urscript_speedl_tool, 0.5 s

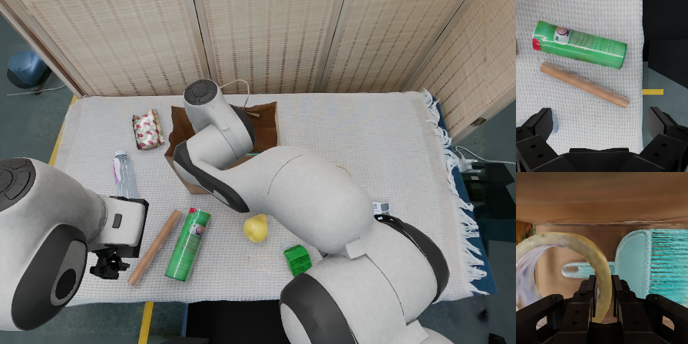R -117 782 408, 0 100 9, 100 0 3, 13. L -267 594 104, -1 100 0, -4 0 -100, 85. Camera 903, 0 91 40, 100 0 0

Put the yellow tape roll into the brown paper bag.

speedl(in_tool([-0.005, -0.004, 0.049, 0.00, 0.00, 0.00]), a=5) # right
rq_move(254) # right
speedl(in_tool([0.000, 0.000, 0.000, 0.00, 0.00, 0.00]), a=5) # left
rq_move(0) # left
